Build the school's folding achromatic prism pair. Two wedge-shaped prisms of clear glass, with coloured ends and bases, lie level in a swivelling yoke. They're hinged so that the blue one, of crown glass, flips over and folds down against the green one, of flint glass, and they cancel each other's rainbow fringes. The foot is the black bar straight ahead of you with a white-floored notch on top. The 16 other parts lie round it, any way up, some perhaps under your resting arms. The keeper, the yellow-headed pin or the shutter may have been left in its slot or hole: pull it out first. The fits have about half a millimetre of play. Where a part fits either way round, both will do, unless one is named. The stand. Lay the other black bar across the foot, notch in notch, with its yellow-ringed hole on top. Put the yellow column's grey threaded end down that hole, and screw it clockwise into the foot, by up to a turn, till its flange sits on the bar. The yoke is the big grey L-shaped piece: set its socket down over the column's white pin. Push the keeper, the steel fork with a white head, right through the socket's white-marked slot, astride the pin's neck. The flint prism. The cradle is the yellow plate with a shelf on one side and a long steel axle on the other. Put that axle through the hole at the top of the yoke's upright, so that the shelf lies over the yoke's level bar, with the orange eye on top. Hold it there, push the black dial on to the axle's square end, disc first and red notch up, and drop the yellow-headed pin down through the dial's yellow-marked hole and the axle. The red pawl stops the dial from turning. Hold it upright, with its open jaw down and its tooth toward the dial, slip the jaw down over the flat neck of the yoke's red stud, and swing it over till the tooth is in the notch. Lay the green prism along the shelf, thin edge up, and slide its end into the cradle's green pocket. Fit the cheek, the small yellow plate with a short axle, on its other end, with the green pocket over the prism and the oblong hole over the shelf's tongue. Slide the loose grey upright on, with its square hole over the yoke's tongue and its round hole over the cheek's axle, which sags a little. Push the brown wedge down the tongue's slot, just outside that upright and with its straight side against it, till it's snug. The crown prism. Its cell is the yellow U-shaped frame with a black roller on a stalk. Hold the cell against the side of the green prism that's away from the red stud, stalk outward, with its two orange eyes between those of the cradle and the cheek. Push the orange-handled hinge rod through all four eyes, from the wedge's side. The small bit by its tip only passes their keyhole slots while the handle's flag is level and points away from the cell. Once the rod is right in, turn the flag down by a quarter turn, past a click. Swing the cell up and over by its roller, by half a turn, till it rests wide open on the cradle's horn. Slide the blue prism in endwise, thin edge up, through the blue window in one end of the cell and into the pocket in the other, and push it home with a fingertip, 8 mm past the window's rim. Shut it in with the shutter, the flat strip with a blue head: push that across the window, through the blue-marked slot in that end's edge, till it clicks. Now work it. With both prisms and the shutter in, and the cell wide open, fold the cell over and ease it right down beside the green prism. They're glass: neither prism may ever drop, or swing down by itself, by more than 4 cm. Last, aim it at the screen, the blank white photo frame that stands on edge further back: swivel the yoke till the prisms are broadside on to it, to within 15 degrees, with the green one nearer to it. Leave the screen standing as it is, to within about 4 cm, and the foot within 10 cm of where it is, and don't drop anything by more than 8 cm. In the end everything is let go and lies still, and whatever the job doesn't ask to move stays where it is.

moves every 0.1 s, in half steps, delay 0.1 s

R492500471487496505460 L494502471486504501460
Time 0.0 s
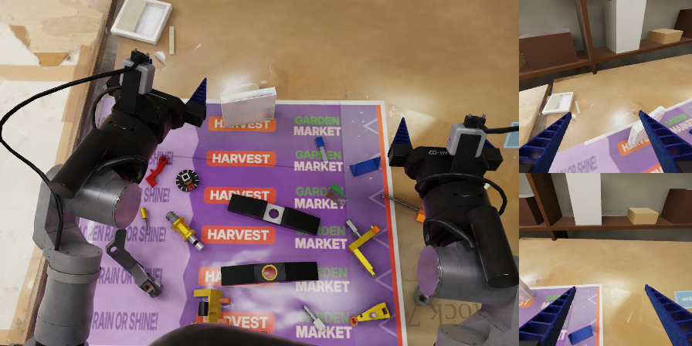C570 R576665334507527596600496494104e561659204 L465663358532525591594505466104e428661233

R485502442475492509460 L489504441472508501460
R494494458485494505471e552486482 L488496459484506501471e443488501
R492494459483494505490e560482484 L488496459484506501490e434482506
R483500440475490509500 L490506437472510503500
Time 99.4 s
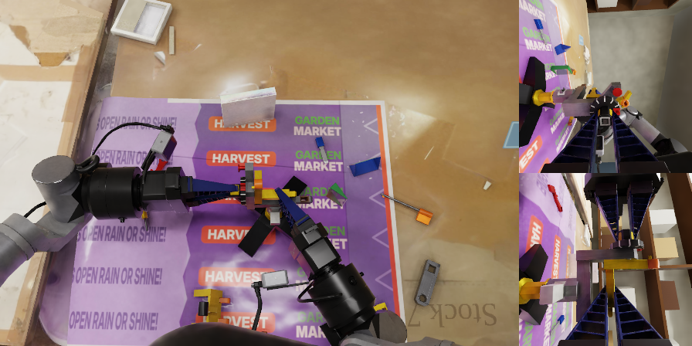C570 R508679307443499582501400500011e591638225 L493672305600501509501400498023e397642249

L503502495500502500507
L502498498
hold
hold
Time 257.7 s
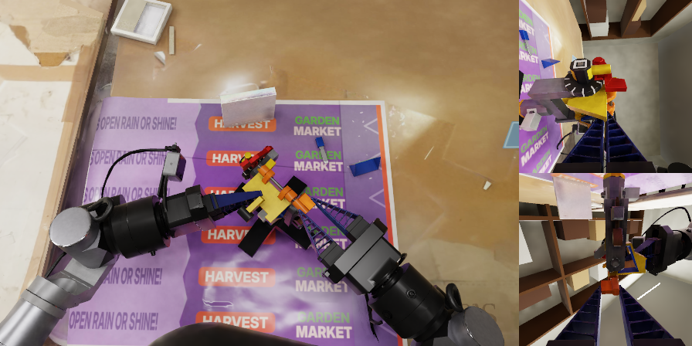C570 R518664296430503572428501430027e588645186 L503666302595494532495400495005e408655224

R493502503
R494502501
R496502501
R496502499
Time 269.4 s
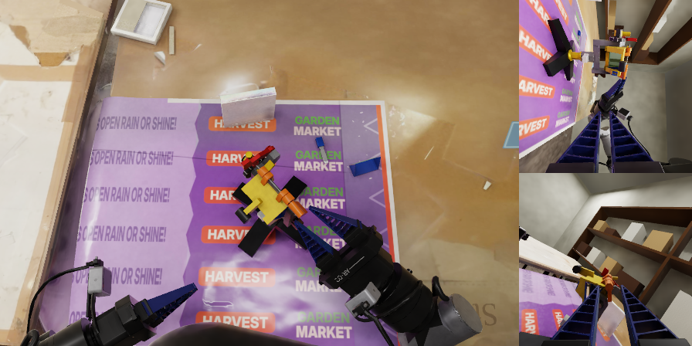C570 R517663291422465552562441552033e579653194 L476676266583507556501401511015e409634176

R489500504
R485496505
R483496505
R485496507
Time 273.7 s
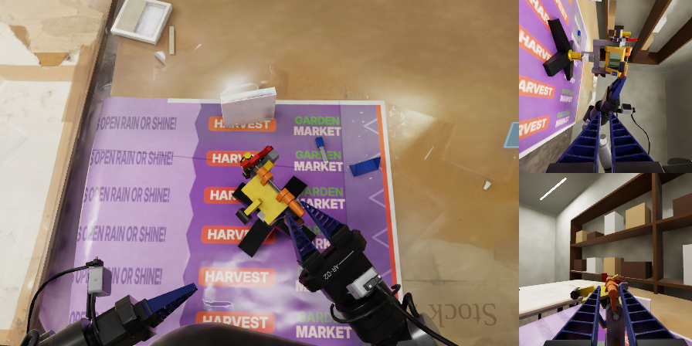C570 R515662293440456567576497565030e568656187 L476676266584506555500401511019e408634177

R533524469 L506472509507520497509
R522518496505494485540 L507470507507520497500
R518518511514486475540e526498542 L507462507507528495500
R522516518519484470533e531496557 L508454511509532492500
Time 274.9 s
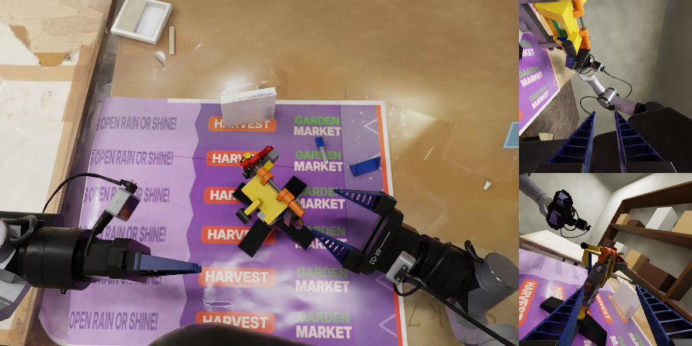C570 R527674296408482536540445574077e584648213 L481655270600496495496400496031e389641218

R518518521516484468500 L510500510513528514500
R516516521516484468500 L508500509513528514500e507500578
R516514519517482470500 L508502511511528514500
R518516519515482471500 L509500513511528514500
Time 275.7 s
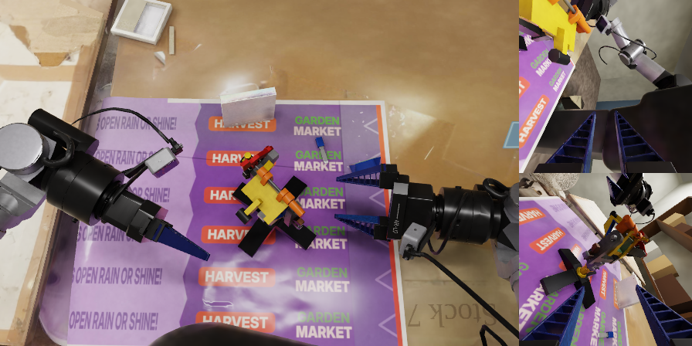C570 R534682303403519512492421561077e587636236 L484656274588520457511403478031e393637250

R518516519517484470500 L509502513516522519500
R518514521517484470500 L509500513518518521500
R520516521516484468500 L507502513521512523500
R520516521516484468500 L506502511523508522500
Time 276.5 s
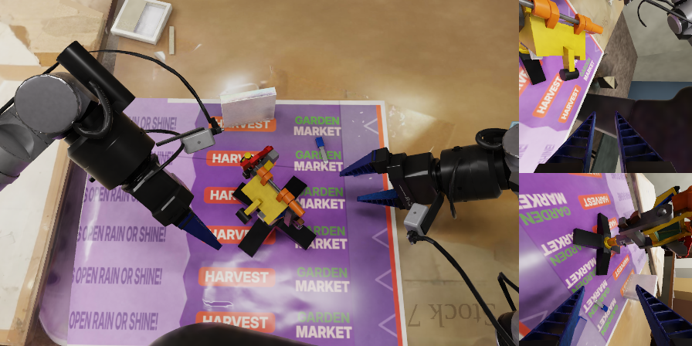C570 R542689311419559499444424534077e586624247 L487657279567558454534421450031e397625268

R517516517517482470500 L508502511523506524500
R516514519517482470500 L506502511523506524500
R516514521517482470500 L506500511525508522500
R518514519517482470500 L507500513525506522500
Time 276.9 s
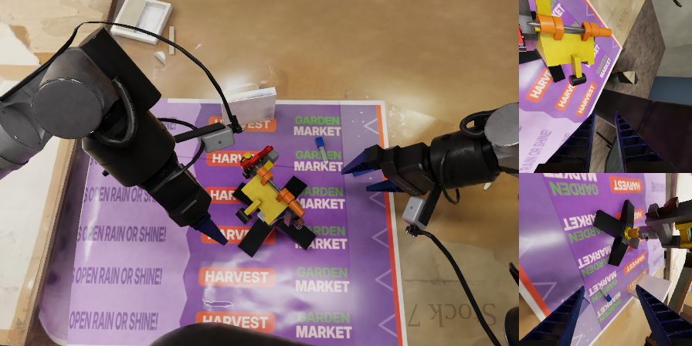C570 R546693315435576498425436517077e587621249 L488658281554575462544437436031e401619275

R518512521517482470500 L508500511525504522500
R518512519517484470500 L508500511526498519500
R516512519517484470500 L508498511528496517500e510460520
R516514517517482470500 L506498511529494515500e505460517
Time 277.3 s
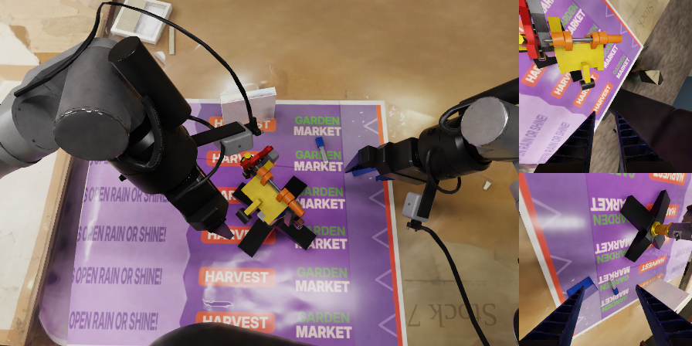C570 R550697319453588502412453501077e587618250 L490658284541588477553457427031e405613281

R514514520517482472500 L507500513531492512500
R516514519517482470500e498502500 L508500509529492511500
R516514519517482470500 L506498509529492511500
R508514519517482472500 L506498509529492513500
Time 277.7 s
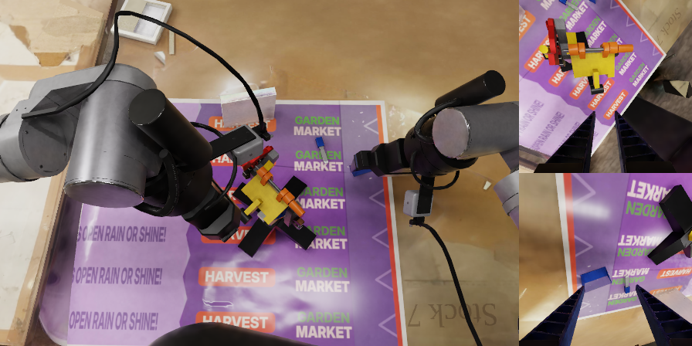C570 R555700323474596509404475485077e588617250 L491658287533594500562478424031e408608284

R514516518517482470500 L508500509529492513500
R507516515511486482500 L507508507520496508500e523470516
R504516509504492491500 L507514505509500504500e508472509
R503516507503496493500 L504514509507498503500
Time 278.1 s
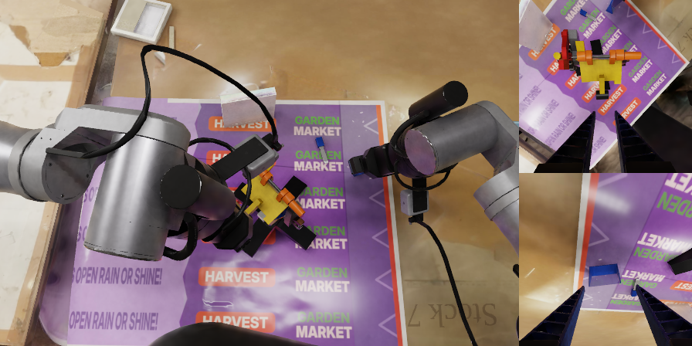C570 R557704326488598516404493473077e587618251 L492659289526595516567495426031e414604287

R501514508503498495500 L503512506
R501514506503498495500 L503512504504498501500
R503514506503498495500 L505512503
R503514504501496496500 L504512501504500501500e507484505
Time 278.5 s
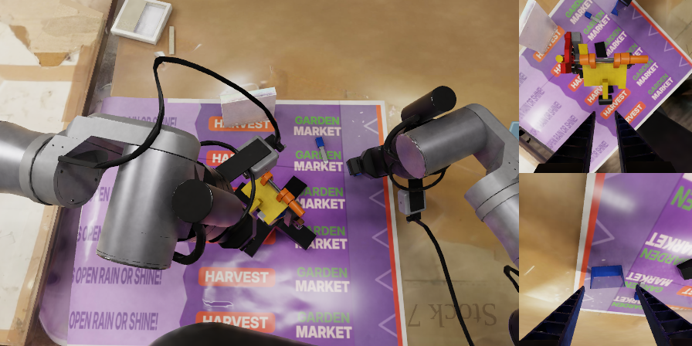C570 R558706328492598518404497471077e585619251 L493662290525595520568498426031e415603288

R500512502 L503510504e503480506
R500506502
hold
hold
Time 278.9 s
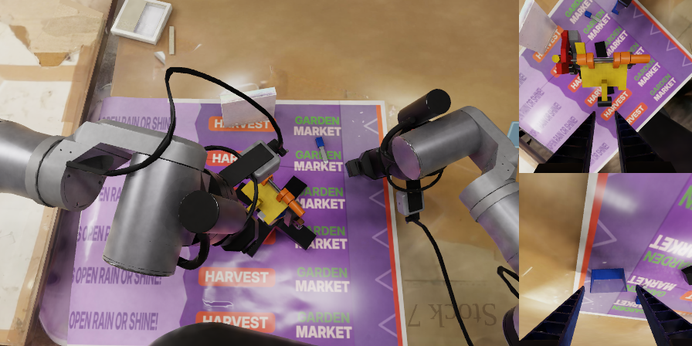C570 R558708328493598518405498470077e584620252 L493664290524595521568499426031e415602288

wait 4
L503510504
L505518505498500502500
L507520503
L505516503
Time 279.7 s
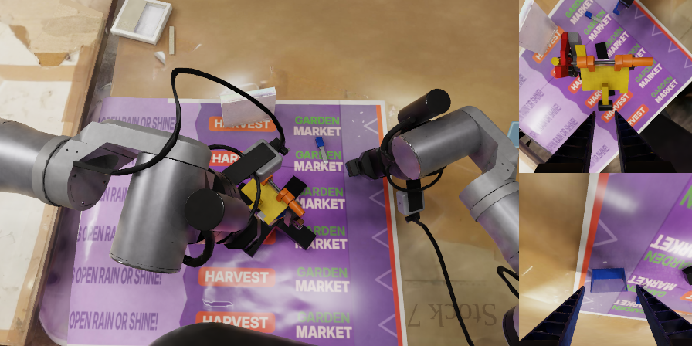C570 R558708328493598518405499470077e584620252 L494665292523595522568500427031e416602289

L502510502
L502512500
L504514499
L502516500
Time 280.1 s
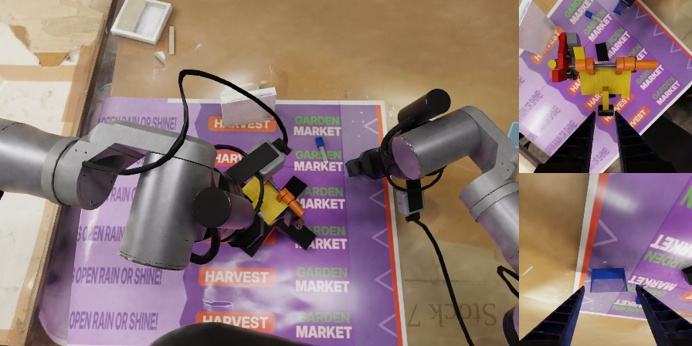C570 R558708328493598518405499470077e584620252 L495667292523595522568500427031e417604289

L502514502
L500510500498500500469
L500506498498500500469
L500502498500500500477
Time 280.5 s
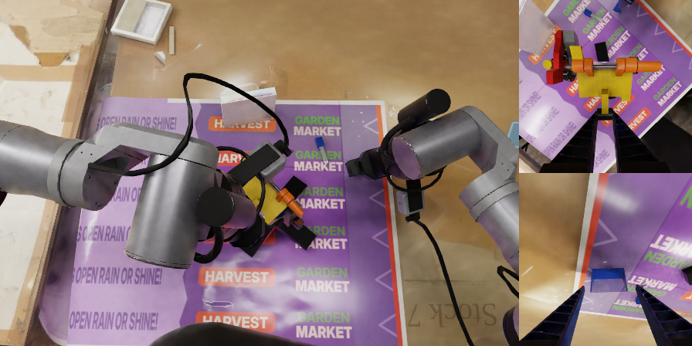C570 R558708328493598518405499470077e584620252 L495669293523595521568500427024e417605288

L500502498500502500477
L500502498500502500477
hold
hold
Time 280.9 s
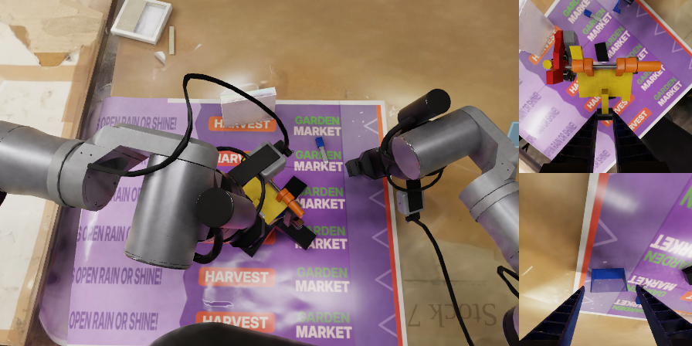C570 R558708328493598518405499470077e584620252 L495669293523595522568500426024e417604289

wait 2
L497484496496500503490
L497468494
L500456502499500504490
L503456504497500505490
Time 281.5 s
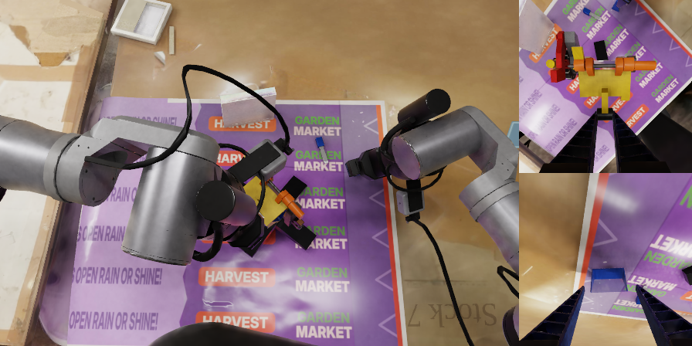C570 R558708328493598518405499470077e584620252 L495666292522596519568500426024e418602289

L510456508
L510458510498500502490
L515460513497500505490e524454510
L519460517e526450507
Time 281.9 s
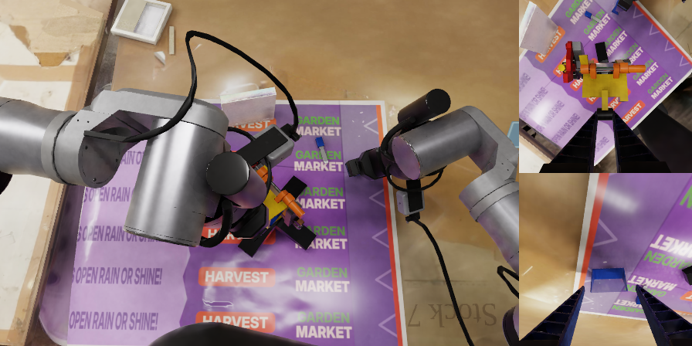C570 R558708328493598518405499470077e584620252 L496658293519597517567500426024e422597291

L521464523499498504490
L522470520497500505490
L525474522497500505490
L525474524496500503490e531466502
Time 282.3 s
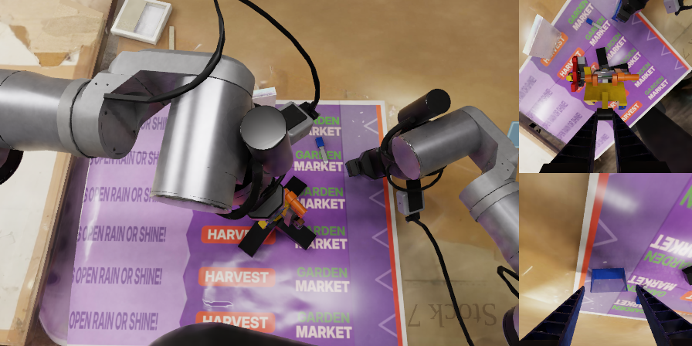C570 R558708328493598518405499470077e584620252 L500651297516598515567500426024e428590292

L527480525496500503490e533464502
L528484529497498505490
L530490527
L530494527497498505490
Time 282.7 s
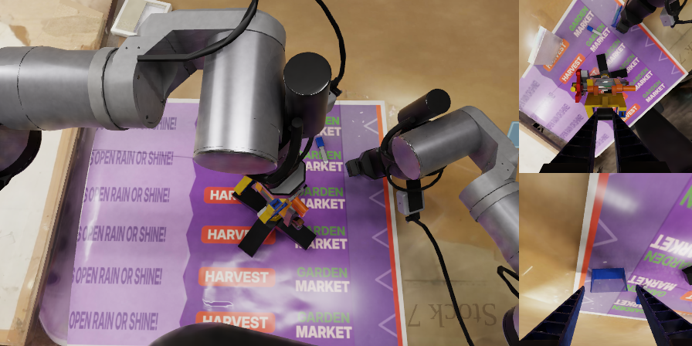C570 R558708328493598518405499470077e584620252 L506647302514598512567500426024e435585293

L530502527497500505490
L528506527497500505490e540484496
L525512526495498505490e540484496
L525514526497498505490
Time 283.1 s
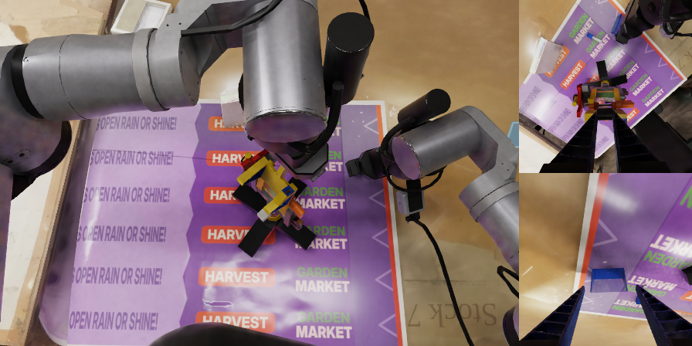C570 R558708328493598518405499470077e584620252 L512648308511599510567500426024e444584292

L525518524497498505490
L525522524
L521526523496498503490
L518528519495500505490
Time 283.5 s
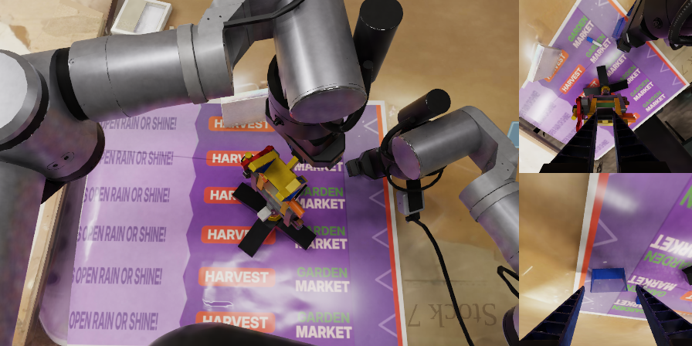C570 R558708328493598518405499470077e584620252 L518653313508599508567500426024e452585291

L510518512
L505512507
L505514507e513496495
L507518507498500502490e517498495
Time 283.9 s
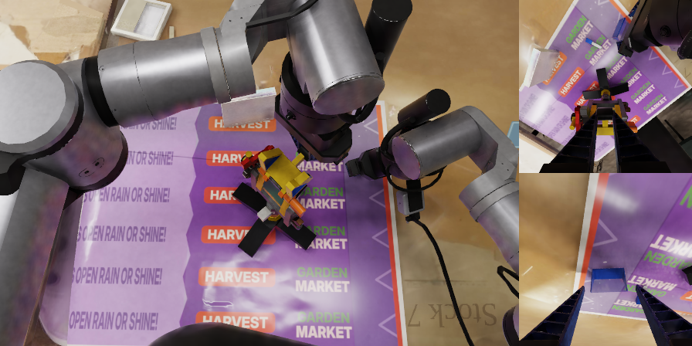C570 R558708328493598518405499470077e584620252 L520657315507600506567500426024e457587290

L505514507
L502506502
L502506502
L502512502498500502490
